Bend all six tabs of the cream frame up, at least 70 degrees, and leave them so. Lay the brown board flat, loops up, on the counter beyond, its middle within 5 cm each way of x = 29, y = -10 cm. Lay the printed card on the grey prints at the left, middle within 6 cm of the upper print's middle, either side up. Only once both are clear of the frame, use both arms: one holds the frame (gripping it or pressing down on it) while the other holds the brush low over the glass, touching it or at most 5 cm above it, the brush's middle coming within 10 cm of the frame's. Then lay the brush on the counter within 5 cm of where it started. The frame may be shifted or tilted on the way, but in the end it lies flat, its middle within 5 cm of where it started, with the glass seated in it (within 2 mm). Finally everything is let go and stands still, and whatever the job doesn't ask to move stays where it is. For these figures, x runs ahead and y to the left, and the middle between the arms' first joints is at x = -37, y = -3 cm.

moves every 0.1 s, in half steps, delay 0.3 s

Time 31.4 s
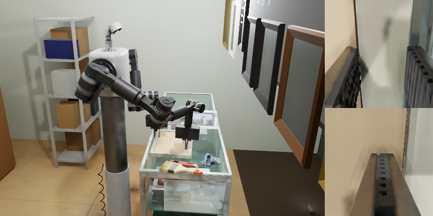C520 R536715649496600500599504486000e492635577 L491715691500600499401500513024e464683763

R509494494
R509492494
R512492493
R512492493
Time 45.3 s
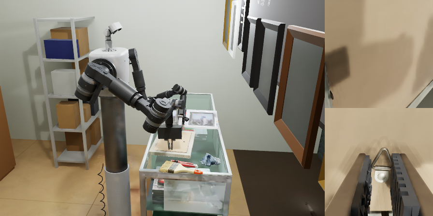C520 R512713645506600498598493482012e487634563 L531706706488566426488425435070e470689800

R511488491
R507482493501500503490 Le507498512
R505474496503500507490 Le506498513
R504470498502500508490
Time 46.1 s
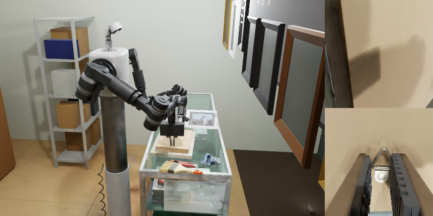C520 R515706643504600499598496483012e488630562 L531706706488566426488425435070e471688802

R500494500
hold
hold
hold
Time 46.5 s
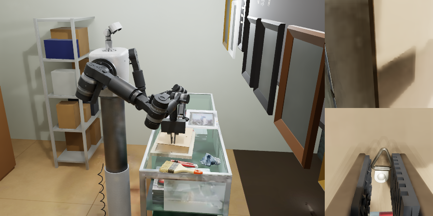C520 R515702643501600500598499483012e488629562 L531706706488566426488425435070e471688802

hold
R517498499
R534498499
R565498495499500497490
R592498496
R614496494501500496490
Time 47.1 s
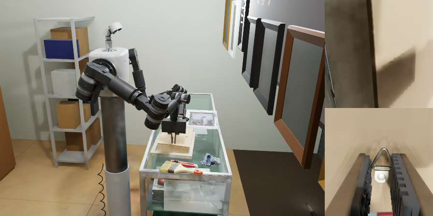C520 R517702643501600500599499483012e489629563 L531706706488566426488425435070e471688802

R626496495499500494490e520502547
R629496494e522502558
R624498501502500497490
R614506499501500496490
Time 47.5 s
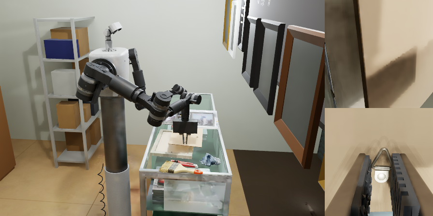C520 R534702641503600499599497485012e491627567 L531706706488566426488425435070e471688802

R601512500499500494490
R580526503
R561536502
R538542504
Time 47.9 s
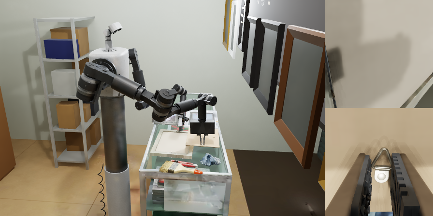C520 R562703639507600498599493486012e496626580 L531706706488566426488425435070e471688802

R523542505e499520538
R509538504e496522524
R500534507
R499524502
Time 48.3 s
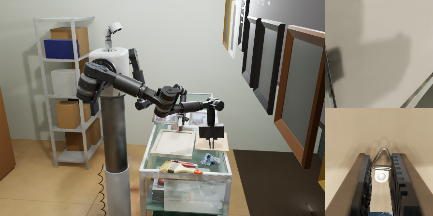C520 R575709639508600498599492486012e499625591 L531706706488566426488425435070e471688802

R499518502
R499512502
R499508502
R500504500501500498518
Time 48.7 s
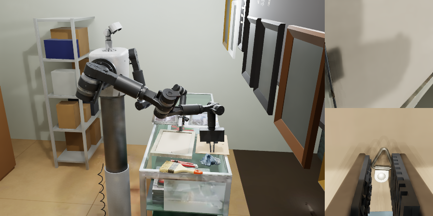C520 R575715639508600498599492485012e498629595 L531706706488566426488425435070e471688802

R500500500501500498518
R500500500500500500510
hold
hold
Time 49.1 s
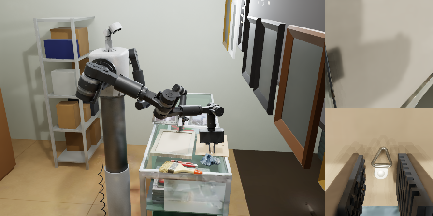C520 R575717640508600499599492486023e498629595 L531706706488566426488425435070e471688802

hold
hold
hold
hold
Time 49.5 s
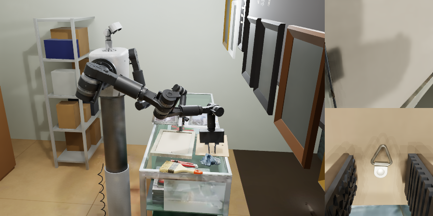C520 R575717639508600499599492485029e498629595 L531706706488566426488425435070e471688802

hold
R500490500500500500519
R500480500500500500519 L500502500
R489466509504506501507
R478456519511514502500 L500504500
R454458537522528503500 L500504500
R433464554533542505500 L499504502
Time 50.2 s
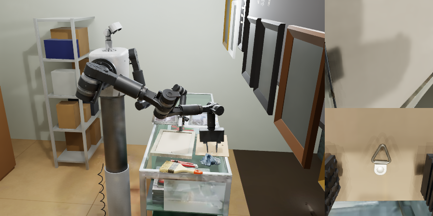C520 R575715640508600499599492486048e498629595 L531706706488566426488425435070e471688802

R415478563539550507500 L499504502
R405484571543554507500 L499506502
R398488574545554508500e427598440 L499504502
R399488572545556508500e418604453
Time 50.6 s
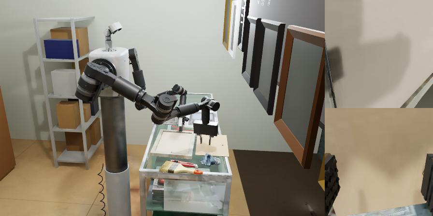C520 R564705651508598516591500459048e494634582 L531706706488566426488425435069e471688802

R398490578547556509500
R396490577545554508500
R393488578545554508500
R392486580545556508500
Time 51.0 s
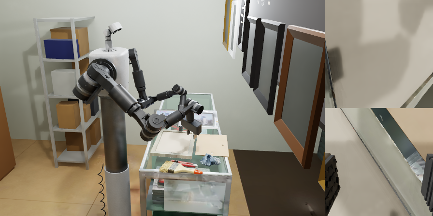C520 R544701668516588544565524428048e480652571 L531706706488566425488425436069e471688802

R398490581544554510500e381606534
R405492586545552508500e368608561
R431502589542548509500
R455512590538542508500
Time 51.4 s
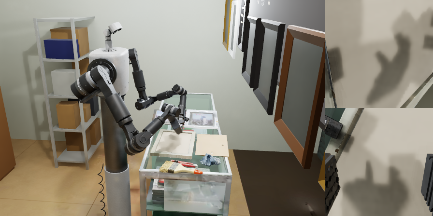C520 R525698684535572560529552420048e460671570 L531706706488566425488425436069e471688802

R484522585531534508500
R498528583526528508500
R505526561518520505500
R501524546511512505500
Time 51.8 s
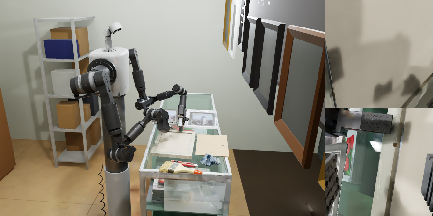C520 R515698702555556562501574433048e436689586 L531706706488566425488425436069e471688802

R502516526506506502500
R500510514
R499504504
hold
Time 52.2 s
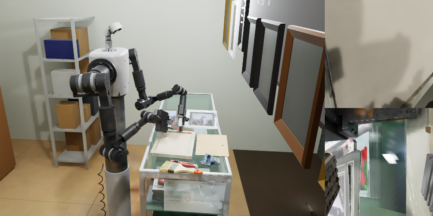C520 R516702712561551561491581442048e424694601 L531706706488566425488425436069e471688802

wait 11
R513512492
R525524483499504502500 L500504500
R520524484 L500504500
R507514493 L499504502
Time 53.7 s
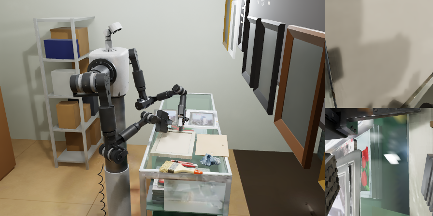C520 R516704714562550561490582443048e423694603 L531706706488566425488425436069e471688802

R503512495 L499504502
R501510496 L499504502
R501506496 L499504502
R502502494 L499504502
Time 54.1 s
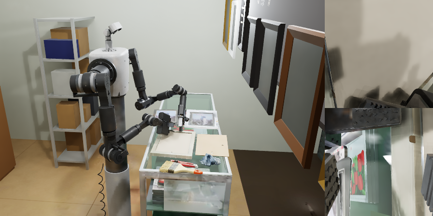C520 R519708712562551560489581443048e424694602 L531706706488566425488425436069e471688802

R501502491e512496482 L500504500
R502502489e512496479 L500504500
R502498489 L497504501
R501498488 L497504501
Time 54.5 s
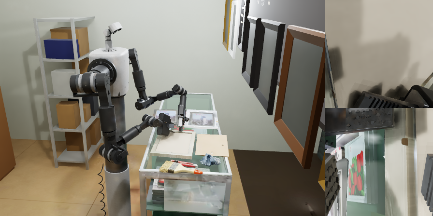C520 R520708711562550560488582443048e424694600 L531706706488566425488424436069e471688802

R499490490 L499504502
R500482493 L499504502
R500478500 L497504501
R503478507 L499504502
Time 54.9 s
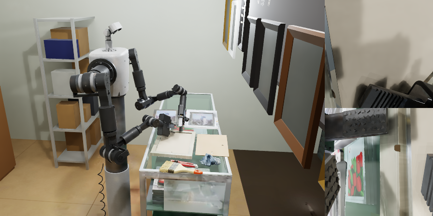C520 R520708709562550560489581443048e425694598 L531706706488565425488424436068e471688802

R501486520
R500492529 L499504502
R500500526e509498516 L499504502
R502506518e510498507 L499504502
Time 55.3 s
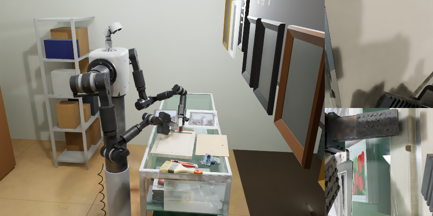C520 R520704709562550560489581443048e426693598 L531706706488565425488424436068e471688802

R503512509 L499504502
R499516504
R500518500 L497504501
R500516500 L499504502
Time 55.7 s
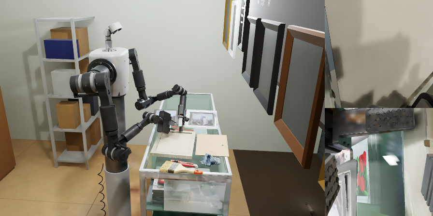C520 R520705713562551559488581443048e428693601 L531706706488565425488424436068e471688802

R500512500 L499504502
R500510500
R498508499 L499504502
R498506499 L499504502
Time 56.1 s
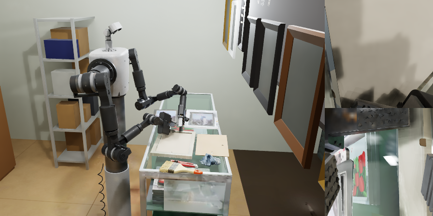C520 R520708714563550560489582443048e427693602 L531706706488565425488424436068e471688802

R501506503486500503500 L499504502
R501504506472500506500e531492540 L499504502
R502498511469498503500e539488550 L499504502
R503498509469498503500 L499504502
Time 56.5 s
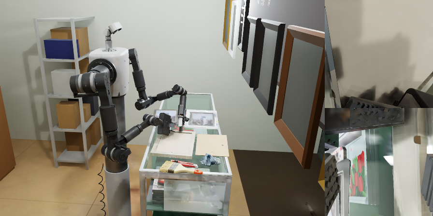C520 R520709714562552559488580442048e428693603 L531706706488565425488424436068e471688802

R503500509470500506500 L499504502
R502500511470500506500 L499504502
R502498511471498505500 L499504502
R502498511472498506500 L499504502
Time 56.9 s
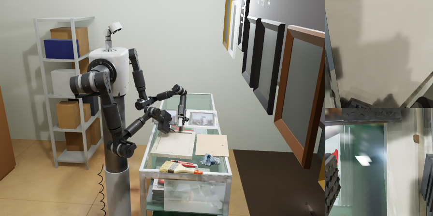C520 R520710715560566545486565425047e434691612 L531706705488565425488424436068e471688802

R503500509475500505500e547472541 L499504502e503498509
R502500508476500503500e549472535 L499504502e504498508
R504500505476498503500 L499504502
R503500507479498503500 L499504502
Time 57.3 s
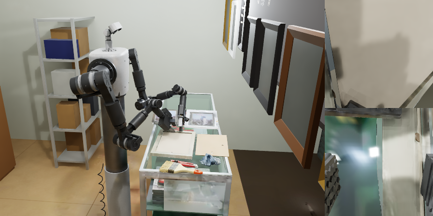C520 R520711716557576532483548414047e440688623 L531706705488565425488424436068e471688802

R501500506482500502500 L499504502
R501500503484500502500 L499504502
R502500501492498502500e529482507 L499504502
R500500500494498501500e529486495
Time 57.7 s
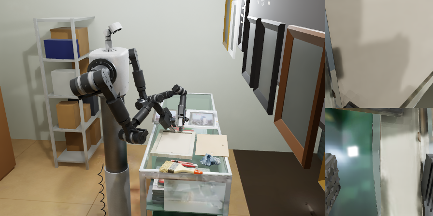C520 R521712716554582516482531407047e448682630 L531706705488565425488424436068e471688803

R503496495 L499504502
R502494497 L499504502
R501494496 L499504502
R498492496 L499504502
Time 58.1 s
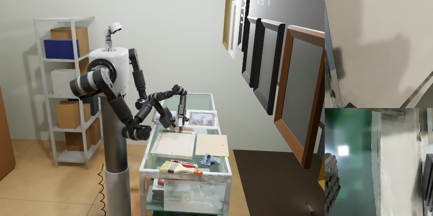C520 R521712717553584512482525405047e452679632 L531706705488565425488424436068e471688803

R499492494e522490488 L499504502
R500492493e526490486 L499504502
R504488491 L501504503
R500486493 L501504503
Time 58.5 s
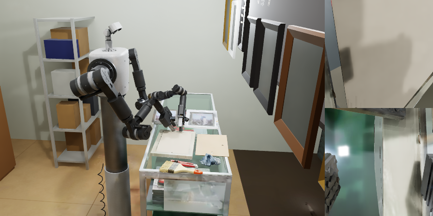C520 R520711717553584512482525405047e453679632 L531706705488565425488424436068e471688803

R500486493 L499504502
R502486494 L499504502
R502486494e522488493 L499504502
R499488494e523488491 L499504504
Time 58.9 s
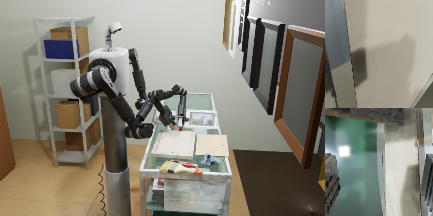C520 R520708716554584512482525405047e457677630 L531706705488565425488424436068e471688803

R504490493 L499504504
R503494495 L501504503
R501498496
L501504503
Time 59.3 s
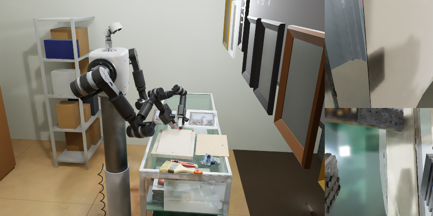C520 R520705715553584512482525405047e460676629 L531706705488565425488424436068e471688803

L499504502
L498504503
R501502496 L501502503
L501504503
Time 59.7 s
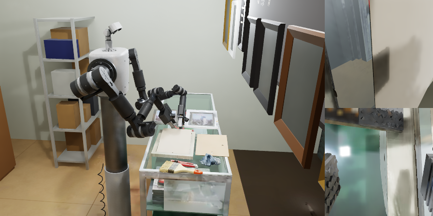C520 R520704715553584512482525405047e460675629 L531706705488565425488424436068e471688803

L501504503
L499504504
L499504504
L499504502
L501504503
L501504503
L501504503
L501502503
L499502504
L501500503
L499500502
L499498502
R499504497 L501498503
L500494500
L500492500
L499492497
L501492496
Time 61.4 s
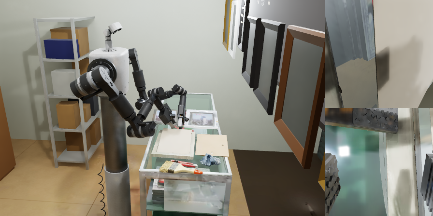C520 R520704715553584512482525405047e460675629 L531706705487566426488425435069e471688803

L498498484500500500488
L496504473500500500488
L493508467500500500487
L494510462500500500491
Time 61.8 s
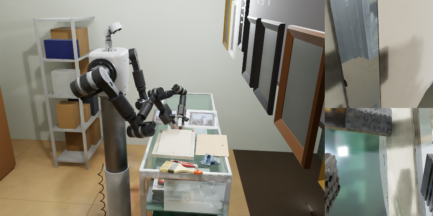C520 R520705714553584511482524405048e460675629 L530706705487567427488425434066e472688802

L494506470500500500492
L496504478499500502494
L498502489e507498507
Le508498510
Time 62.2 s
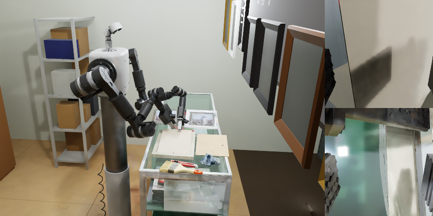C520 R520705714553584511482524405048e460675629 L530708699488567427488426434051e472688799

hold
hold
hold
R501498506
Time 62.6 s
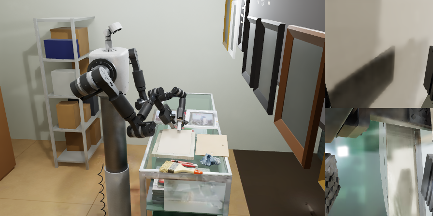C520 R520705714553584511482524405048e460675629 L529709697487567427488425434047e472688798

R502494511
R491480506 L501496503494500501491
R479466498 L502492504487500501491
R459432492e519484503 L503488507482500502486
R443406491e527476510 L500486507475500505489e483508522
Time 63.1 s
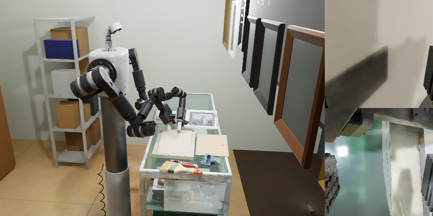C520 R520704715553584510482523404048e460675630 L529708697487566426488425435045e472688799

R442394486 L501482506471498507485e478508522
R442394479 L503482507470498506488
R461418450501502503500 L501482503471498505486
R482440423499502504500e542478466 L499484502474500507489
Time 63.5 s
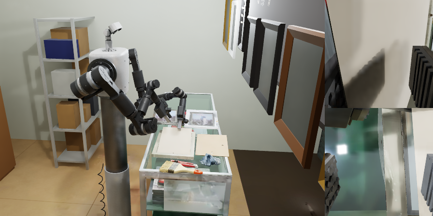C520 R511690712553584509481522404048e464672631 L529704697485553416490415448027e469689801

R504466390496504507500e546484427 L500486500477500506486
R522482368494506506500 L503488499481498504489
R528494360496508507500 L501492498489498502500
R546492348491506503500e648272277 L501494498494500501500
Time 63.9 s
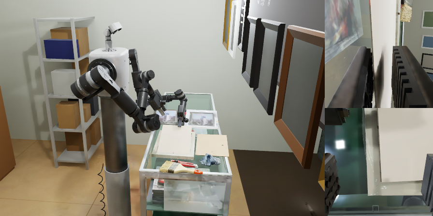C520 R502676703550586509480522404048e468669630 L529701698483536408493407465011e465691803

R559494342487506501500 L501494503
R560500345487508501500 L502496508
R553508351489508505500 L502484518
R553510355493508507500 L504470527
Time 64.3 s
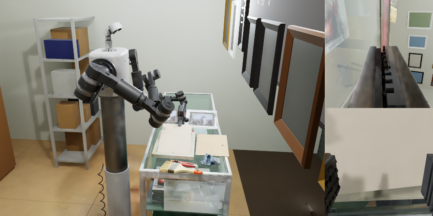C520 R506675673543590506476518405048e493639591 L529699697483526405495403474001e463691802

R549516357494508508500e444462367 L506454528
R543518358494508508500e436466379 L506444528
R545516357493508507500 L504454522
R543516358494508508500 L503468514
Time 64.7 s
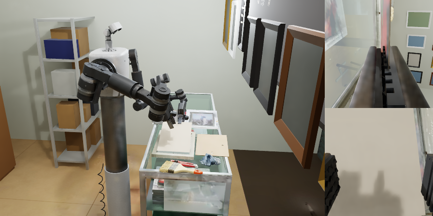C520 R516677645539592499472511405048e491618561 L529694701483526405495403475001e464691804

R542516360494508508500 L501484506
R541516359494510508500 L502494501
R538516367494510508500
R537514376496508507500
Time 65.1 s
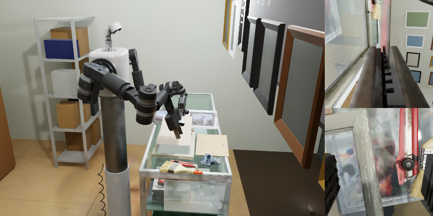C520 R524680617532594494469505405048e477613539 L530686705483526405495403475001e466690807

R526510410497506505500
R516506439498506503500
R509504472
R502502489
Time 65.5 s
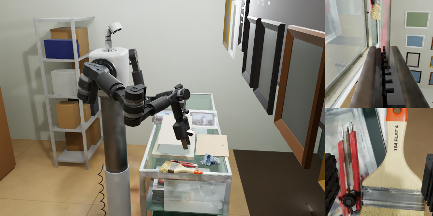C520 R532683592527596489465499406048e466610528 L530686705483526405495403475001e466690807

hold
hold
R499506502501500503500 L498500518
R499512502502500504500 L495500537
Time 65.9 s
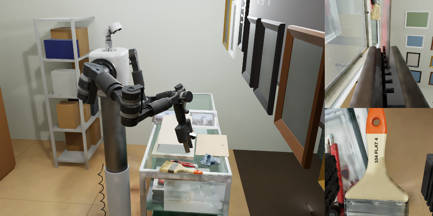C520 R534684586526596488463498407048e464610526 L530686705483526405495403475001e466690808

R498524503504500508500 L492504574500496500500
R498536503504502512500 L487506602
R497546505506502516500 L484508629502496501500
R497552508508502517500 L481506644502494501500
R496556507508504517500 L482508651503494499500e446496574
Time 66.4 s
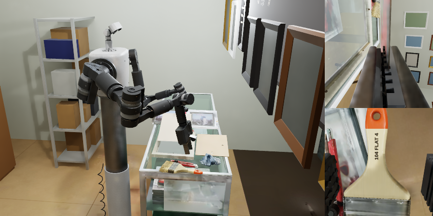C520 R533686587523597490463499407048e464611526 L529685713484525405495403475001e464691812

R494556508508502517500 L482510651503494499500e449492569
R496556507506502516500 L484506648500494500500
R497554505506502513500 L482508651502494501500
R497554505503502509500 L482508651502494501500
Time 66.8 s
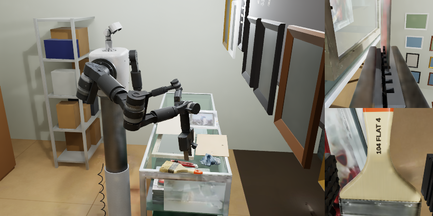C520 R533698588509599495462499408048e467616530 L525685745487525404496403475001e453690830

R498552503503502507500 L482508651502494501500e464478558
R498546503e498534511 L483508649502494501500e471478551
R497540501e494532508 L485506646502494501500
R496530502 L485516639502494501500
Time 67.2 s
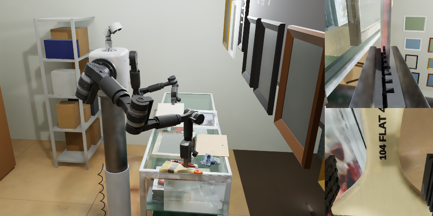C520 R532709589501600499461499408048e469622533 L521686775490525404496403475001e445686845

R497520501 L485524632
R500512500 L488536612502496501500
R500508500 L489546596e499486519
R500504500500500500460 L492544567502496501500e504494508
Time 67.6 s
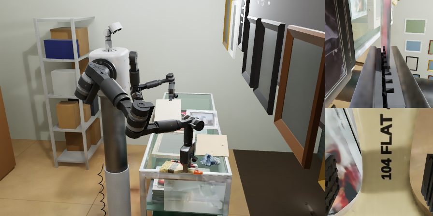C520 R532716589499600499461499408048e468627535 L517688804493525403497403475001e440681855

R500500500500500500460 L497538544
R500500500500500500468 L497528522
R500500500500500500469 L499516509
R500500500500500500469 L501512503503500499514
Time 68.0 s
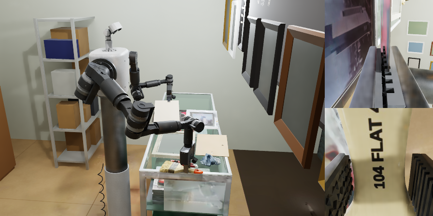C520 R532717589499600500461499408033e468628535 L514697822495526404498403474001e439678859

L502512501507500500510
L500518500519500501514
L499528502530500498509
L497530501535502497514
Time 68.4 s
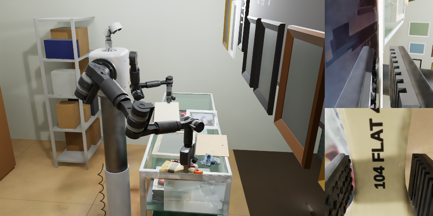C520 R532717589499600500461499408033e468628535 L515701824495527404498404473010e439678860

L497528498537502498511
L496526495534500499515
L496524495533500498511
L496514502517502499500
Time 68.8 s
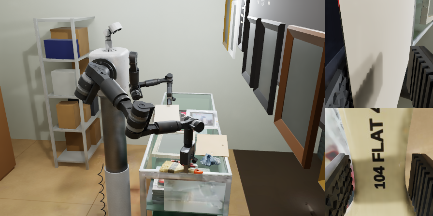C520 R532717589499600500461499408033e468628535 L515707824496548412497412452030e437677862

L498502511e505502496
L501496527e508500498
L505492537
L505472532501500498500
